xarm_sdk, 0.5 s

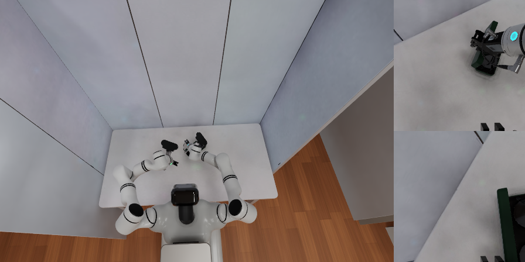R 537 -11 94, 55 14 -82, -67 -52 -54, 14. L 357 88 216, 30 -10 -95, -47 -88 -6, 13. Camera -114 -33 1474, 48 -3 -88, -6 -100 0
right.set_servo_cartesian([536.8, -10.8, 93.8, -146.9, -11.4, -59.4])
right.set_gripper_position(179)
left.set_servo_cartesian([356.6, 87.8, 216.4, -176.5, -17.8, -29.2])
left.set_gripper_position(168)

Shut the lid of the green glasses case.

right.set_servo_cartesian([515.9, -33.3, 86.6, -147.0, -12.0, -59.5])
right.set_gripper_position(186)
left.set_servo_cartesian([356.7, 87.8, 216.5, -176.5, -17.8, -29.2])
